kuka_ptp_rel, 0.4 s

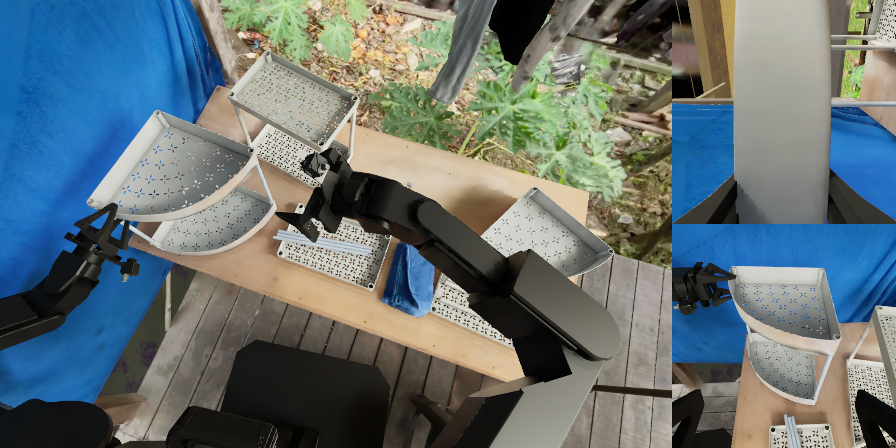R joints -72 33 72 -101 -79 16 35, 440 39 440, 17 90 -41, 98 -18 0, 99. L joints 29 -83 -86 100 -25 53 -17, 374 418 297, 98 -21 0, 0 0 -100, 48. Camera 191 -90 1026, 33 8 -94, 21 -98 -1

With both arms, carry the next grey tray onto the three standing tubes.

R: GRIP(100.0)
L: PTP_REL {A1 -0.33, A2 0.79, A3 -0.19, A4 -1.20, A5 0.82, A6 1.13, A7 1.41}
L: GRIP(4.5)
